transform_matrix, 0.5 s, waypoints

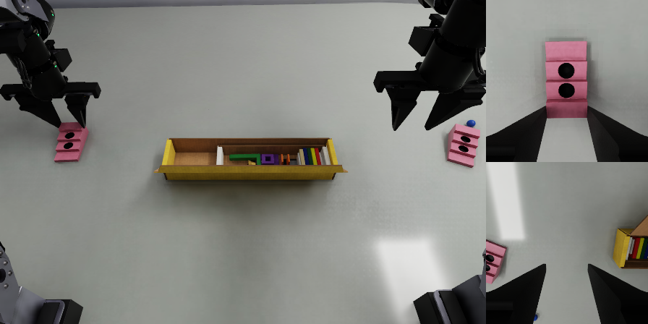R 258 -262 127, 1 0 -100, 1 100 0, 49. L 368 344 33, 2 1 -100, -2 100 1, 44. Camera -88 8 471, 62 -1 -78, -2 -100 0
right matrix: -1.000 0.010 0.006 0.258 0.010 1.000 -0.004 -0.262 -0.006 -0.004 -1.000 0.127; gripper: 0.049
left matrix: -1.000 -0.025 0.015 0.368 -0.025 1.000 0.008 0.344 -0.016 0.008 -1.000 0.033; gripper: 0.044

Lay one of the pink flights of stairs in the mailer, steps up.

right matrix: -1.000 0.011 0.006 0.258 0.011 1.000 -0.003 -0.262 -0.006 -0.003 -1.000 0.127; gripper: 0.050
left matrix: -0.959 0.283 0.018 0.350 0.283 0.959 -0.006 0.289 -0.019 -0.001 -1.000 0.075; gripper: 0.033
